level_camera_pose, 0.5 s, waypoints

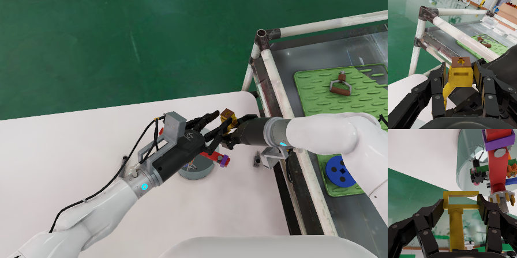R 88 838 355, -42 83 36, -69 -4 -72, 47. L 75 737 351, 72 17 67, 68 -36 -64, 40. Camera 1037, 0 92 40, 100 0 0
R522709339458583536431496428047 L519684338572517567568464436040

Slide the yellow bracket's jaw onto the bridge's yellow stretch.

R522710339458583536431496428001 L522685340572518567568464436040
